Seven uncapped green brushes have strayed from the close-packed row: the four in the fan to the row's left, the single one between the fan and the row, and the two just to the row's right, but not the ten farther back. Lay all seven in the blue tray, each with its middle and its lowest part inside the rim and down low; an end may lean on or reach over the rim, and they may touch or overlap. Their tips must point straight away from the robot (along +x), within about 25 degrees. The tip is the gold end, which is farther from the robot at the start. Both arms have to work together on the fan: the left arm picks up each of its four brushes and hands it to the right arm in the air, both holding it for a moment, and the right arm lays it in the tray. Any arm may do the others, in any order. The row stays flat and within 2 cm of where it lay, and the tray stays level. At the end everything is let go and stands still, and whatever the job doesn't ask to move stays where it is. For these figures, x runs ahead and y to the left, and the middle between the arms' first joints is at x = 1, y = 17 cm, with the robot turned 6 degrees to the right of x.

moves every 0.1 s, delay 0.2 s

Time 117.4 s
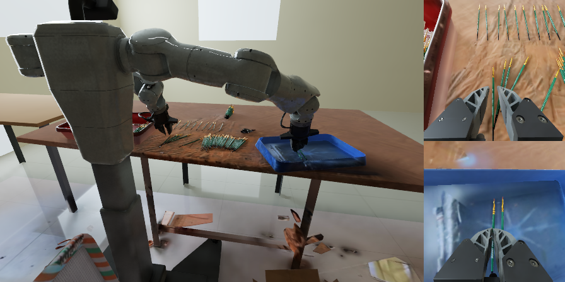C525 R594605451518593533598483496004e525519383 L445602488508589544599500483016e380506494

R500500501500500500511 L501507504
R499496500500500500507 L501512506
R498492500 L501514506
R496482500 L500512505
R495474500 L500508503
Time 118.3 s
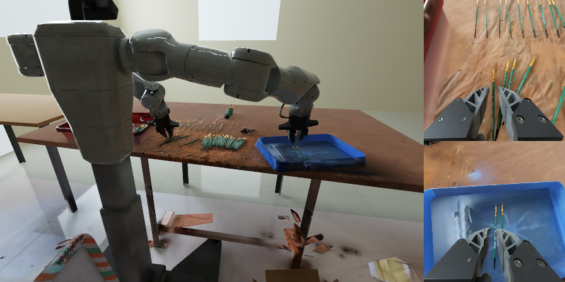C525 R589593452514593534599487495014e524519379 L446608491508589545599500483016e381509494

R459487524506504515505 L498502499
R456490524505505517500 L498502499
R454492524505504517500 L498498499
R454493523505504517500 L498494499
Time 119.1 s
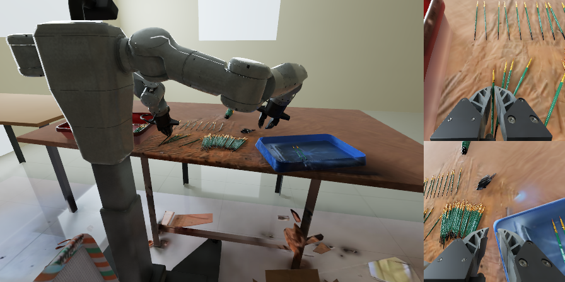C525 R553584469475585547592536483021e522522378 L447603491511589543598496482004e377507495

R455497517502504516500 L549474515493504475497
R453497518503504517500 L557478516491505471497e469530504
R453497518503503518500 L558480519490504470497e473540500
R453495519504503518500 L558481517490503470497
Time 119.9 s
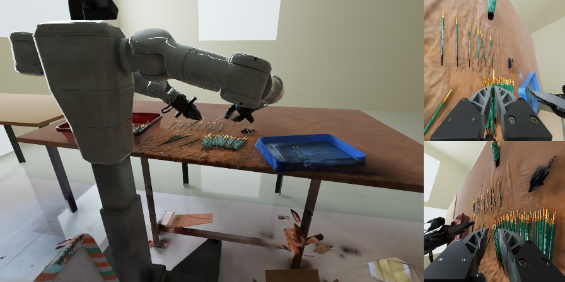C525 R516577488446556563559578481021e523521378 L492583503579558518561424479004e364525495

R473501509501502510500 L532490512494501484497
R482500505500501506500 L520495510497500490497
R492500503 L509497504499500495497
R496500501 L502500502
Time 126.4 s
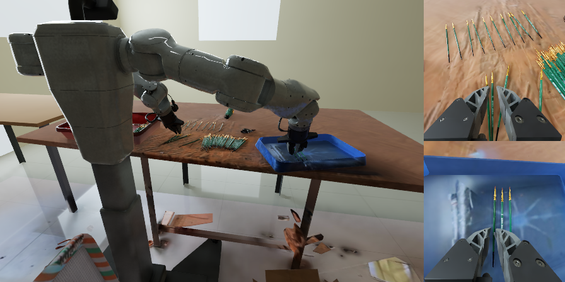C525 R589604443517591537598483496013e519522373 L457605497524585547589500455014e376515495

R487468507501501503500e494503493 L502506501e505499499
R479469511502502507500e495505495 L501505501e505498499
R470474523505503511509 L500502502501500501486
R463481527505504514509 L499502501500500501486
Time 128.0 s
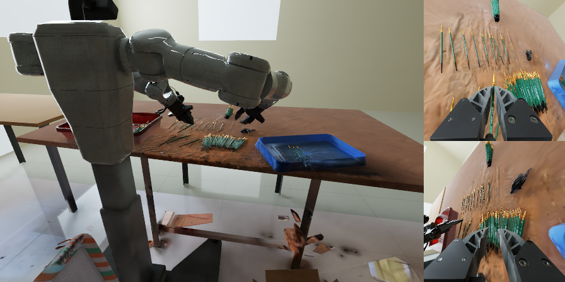C525 R526580479453567557571567480021e521520375 L481590502562572531578450462004e367521495

R457492526505503517500e508490510 L548481513484497470497
R462499518501502514500 L541485512486497474497
R473500513501502510500 L529491507490498482497
R482499509501501506500 L518495505494498489497e509521489
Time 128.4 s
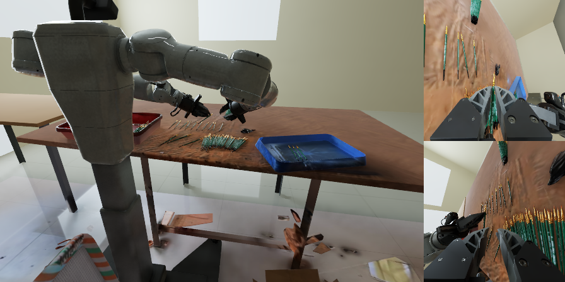C525 R508577489442550564551584480021e523520378 L502580507588543521547415479004e366536491

R492500505 L508498503497499495497e504513493
R497500502 L502500500
hold
hold
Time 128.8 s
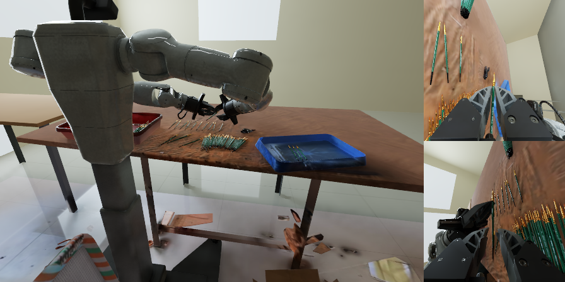C525 R504577491440547565546587481021e524520380 L506579508591536520539409484004e369542488

hold
R496502506
R492505510
R489507511
R490508511
R494504506500499500479
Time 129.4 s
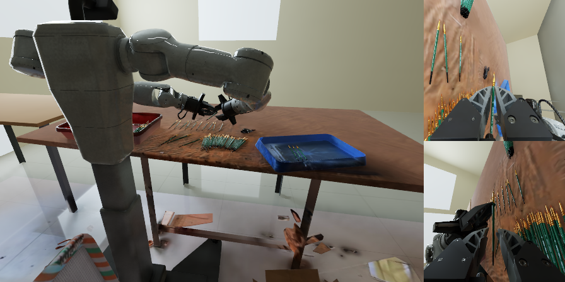C525 R502578495440546565546587481021e525519382 L507579508591536520539409484004e369543488

R498502502500499500479
R501500500500500500490
R500500500
hold
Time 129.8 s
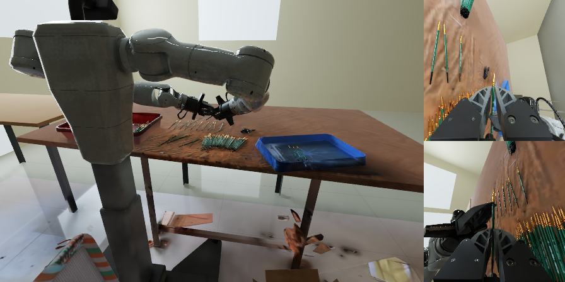C525 R500580496440546565546587481004e526518384 L506579508591536520539409484004e368543488

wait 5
L500500500500500500514
L500500500500500500511
R507501496499499497497 L494502498501500504508
R514502491499499494497 L488504496503500507500
R530505482497498488497 L475505493506500513500
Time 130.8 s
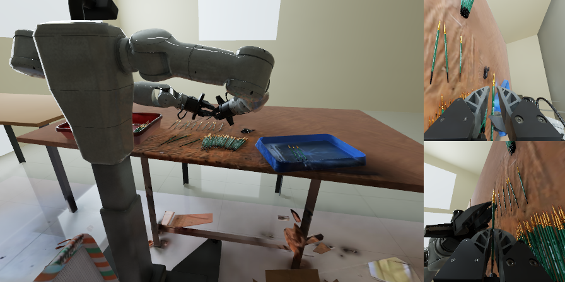C525 R500580496440548564548586481004e525519383 L506580508590538520541410484014e367541488

R542507474496496483497 L464509489508500519500
R555506468495495478497 L459507486510501521500
R562507463494495475497 L458508485511501522500e489482508
R565506462495495474497 L457508485511501523500e494484506
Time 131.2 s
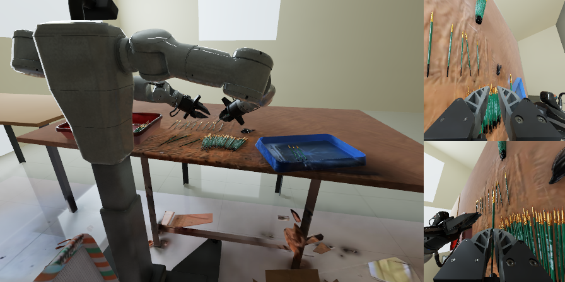C525 R516583485450565557569570481004e523519379 L492584504578557525562425476014e363536491

R564507461494495475497 L457508484509500522500
R563508460494495475496 L457508486510500522500
R563508460494494474497 L457509486511501523500
R562509458493494474497e493499489 L458508484510501523500
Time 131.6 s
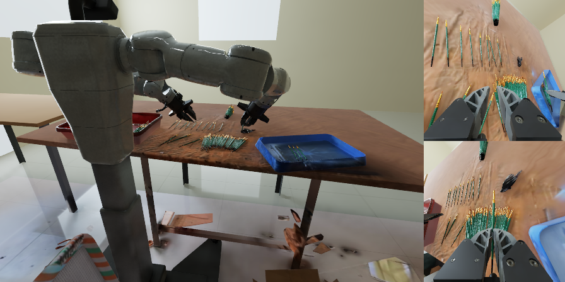C525 R543586470474583549591537485004e521516374 L473588498555576535583455469014e362528494

R562508458493494475497e492505489 L458509485510501523500e517484502
R558510464496495478496 L463512487509501520500e519485501
R554514466496496479496 L468514489508501517500
R543524469495497484496 L480518496505501512500
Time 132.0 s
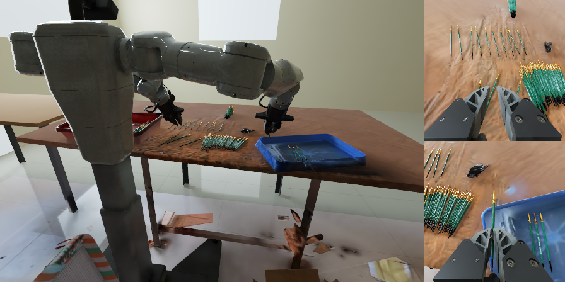C525 R569589455503591541600500493004e519515370 L456593492529584545593488464014e367522495

R532532474496498490496e498518501 L492522501502501506500
R520533483497499496496e499524504 L497519504e512489499
R510530495 L499514502e513484500
R504520499 L500504505
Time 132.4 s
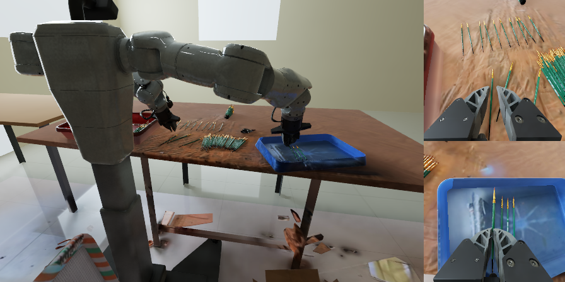C525 R584600445518591536598482497004e518518370 L451601490520586547593499463014e372519495

R501512498 L499502503
R500505500e498508500 Le506491500
Re498507500 Le506491500
L501498502
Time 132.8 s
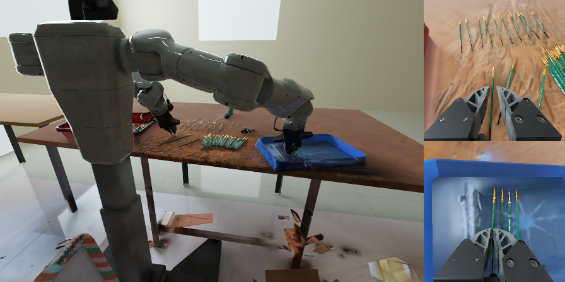C525 R585605444518591536598482497004e518522371 L451602491519586548593500463014e375516495

hold
hold
hold
hold
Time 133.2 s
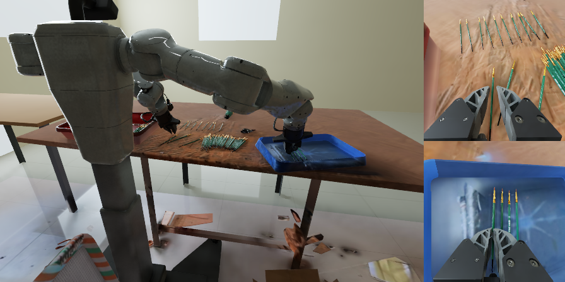C525 R585605444518591537598482496004e518523371 L451602491519585549593500463014e376514495

hold
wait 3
R500500500500500500514 L500504502
R500500500500500500510 L501508505500502500500
R500495500500500500507 L502512506500503500500
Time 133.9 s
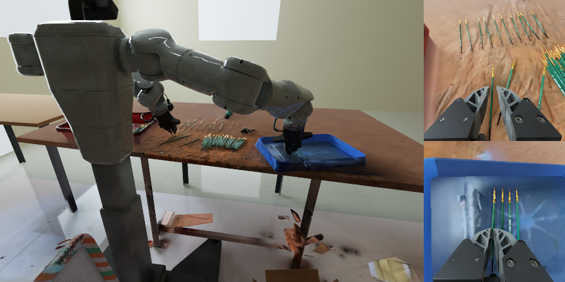C525 R585606444517591537598483496006e518523371 L451602492519585549593500463014e376514495

R498491500 L501513508500503500500e502497500
R497480501 L500511506e503495500
R495472502e493501492 L500507506501501501500
R488469506502501503500e494503493 L500505504
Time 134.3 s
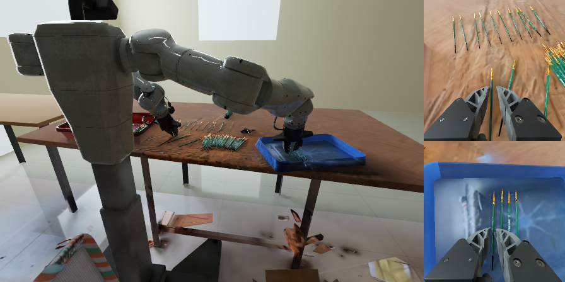C525 R584602444517592536599483496013e517523370 L452607494522585548591500459014e376514495

R482468513504502506500 L500504502
R472474520504503510509 L500503500500501500486
R464481524504503514509 L500503499500501500486
R459487528505503517505 L498503499
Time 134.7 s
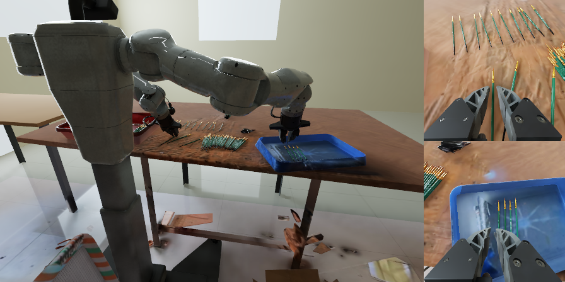C525 R576591448509592538599493492016e516523368 L453608496522585548591500459005e377514495

R458488531505504518500 L498503499
R455490531505504519500 L498498499
R455491531505504519500 L498493499e500491501
R455491531505504519500 L507482501498500496498e493489502
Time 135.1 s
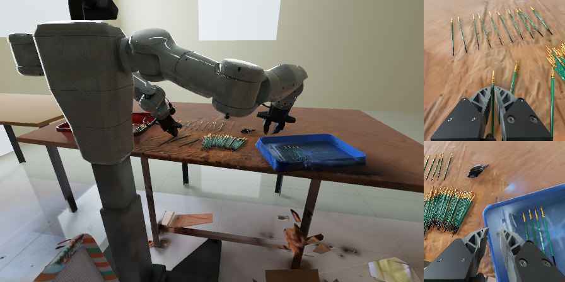C525 R558587458487589544597521486021e517524370 L453608495522585548591500459003e376513495

R455491531505504518500 L518474504496500491498
R455495525502504518500 L533471508492499482498
R455495524503504518500 L545469511489499475498
R455496524503504519500 L554472514486498470498
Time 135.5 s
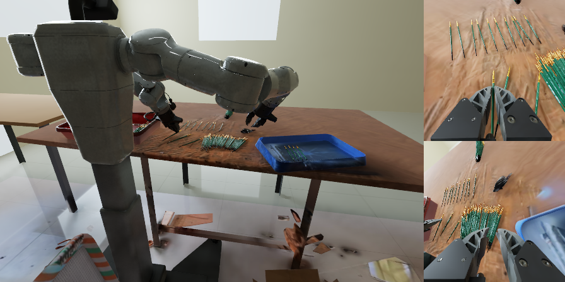C525 R539582471466578553585549482021e519522373 L460599497534584543590485459003e372513496

R454494526503504519500e505498507 L560475515485498467498
R455493528504503518500 L560478516484497466498e486551492
R454494527504503519500 L560479516483497467498e495556487
R459495524504504517500 L553483515484498470498
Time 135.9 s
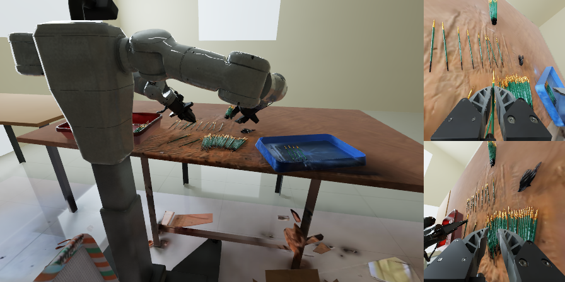C525 R520579482450563559567572480021e521521375 L485587502570566528571438467003e365522495

R464495522503503514500 L547484513487498474498
R474497515502502510500e506493508 L532490509490498482498
R483498510501501506500e505493507 L521495506493499489498
R491501502 L509499504497499495498
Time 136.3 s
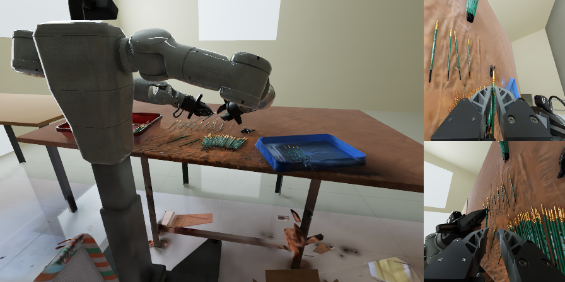C525 R506576491441548565548585481021e523521378 L504579507590540520543412482003e367537491

R497501500 L502500501e501508496
R499501500 Le499506497
hold
hold
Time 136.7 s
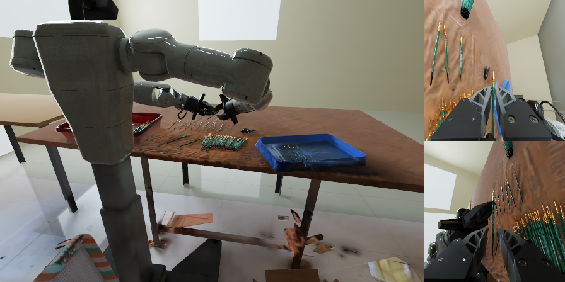C525 R504576492440547565546587481021e524520379 L507579508591536520539409484003e369541489

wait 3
R496503505
R492505509
R490506510
R490506511
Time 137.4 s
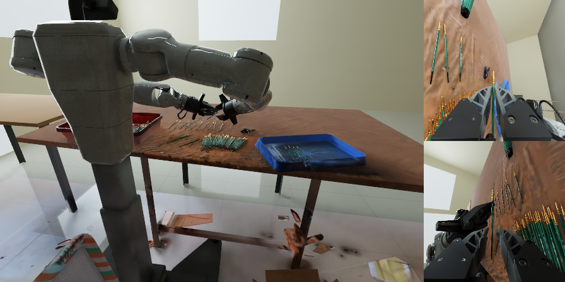C525 R503578493440547565546586480021e524519381 L506579508591536520539409484003e369541488

R494503507501499500479
R497500502500499500479
R501499501500500500490
hold
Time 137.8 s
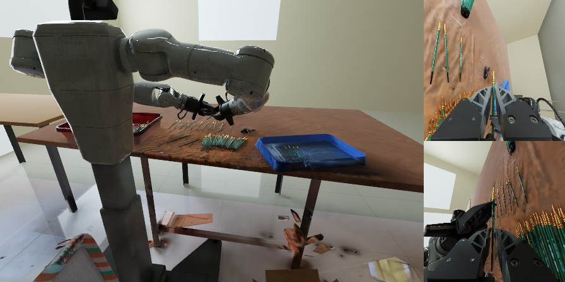C525 R500579496440547565546587481004e526518384 L506579508591536520539409484003e369541488

hold
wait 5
L501500500500500500514
L501500500500500500512
R506501495500500497497 L495502498502501503508
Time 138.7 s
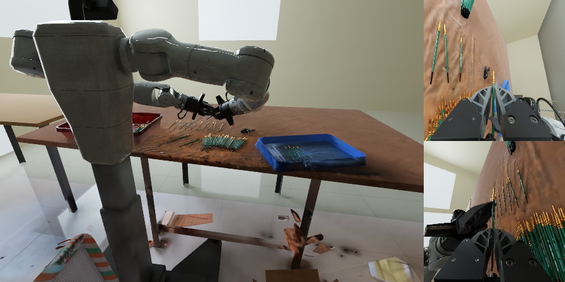C525 R500579496440547565546587481004e526518383 L506579508591536520539409484006e368541489

R511502490499498494497 L490504496504502506500
R526505480497497488497 L480506493508504513500
R538506473496496483497 L472508491511505518500
R550507465495495479497 L468507489514507519500
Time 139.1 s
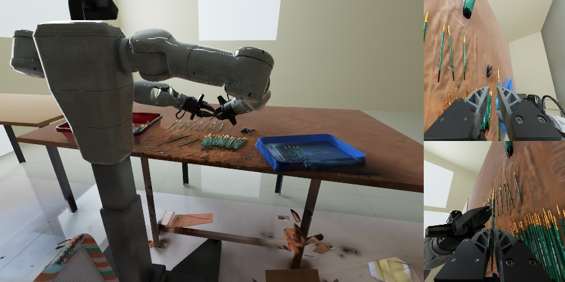C525 R506581492443554562556581481004e524519381 L502582506587545520548415479014e367538490

R557508461494494475497 L466508488514507520500
R560508459494495474497 L466509488514507521500e494480507
R558507458494495475497 L466508488514508521500e498482505
R558508457493494475497 L467508487514507521500
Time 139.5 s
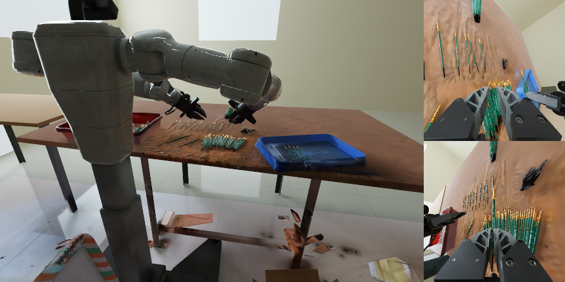C525 R529584477462575553582554482004e521518375 L488586501572565523568439459014e364528494

R559509457493494474497 L466508488514507521500
R558509456493494474497e490499486 L467509486514508521500
R558510455493494475497e489505485 L467509488514507521500
R553511463496495478497 L471511488512506518500e513492500
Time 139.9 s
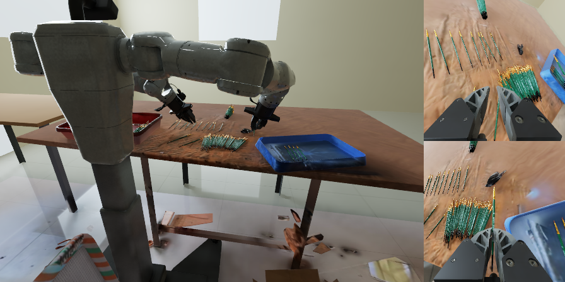C525 R554588460490590543598516488004e519514370 L473591496552580531577472443014e365521496

R549515464495496480497 L475514490511506516500e513498499
R539525468495497485497 L486520494507504511500
R529533474496498490497e496519499 L495522498503503506500
R517534482497499496497e497526502 L499519503
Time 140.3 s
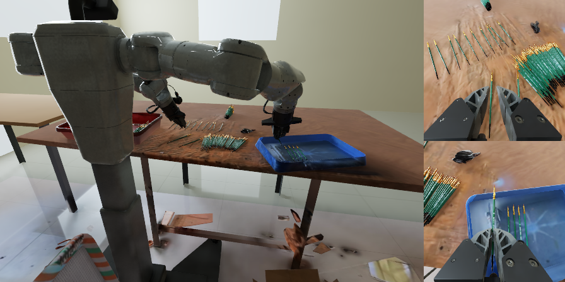C525 R575593447515591539599486495004e516516366 L464596493536585540576498435014e370518496

R507529495 L501514502
R502519499 L501507501
R500512499 L500503500
R499505500e497510500
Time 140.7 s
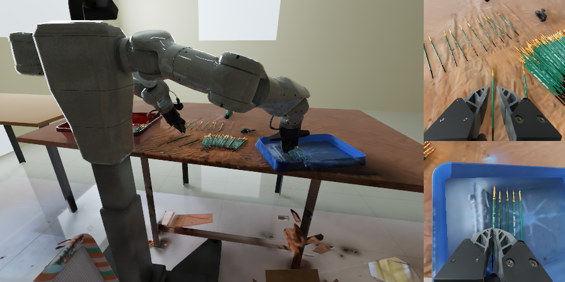C525 R581604442518591537598482496004e515522367 L464602493534585540576501435014e372520495

R499502500e497509499
R498501501
R498502500
R498502499
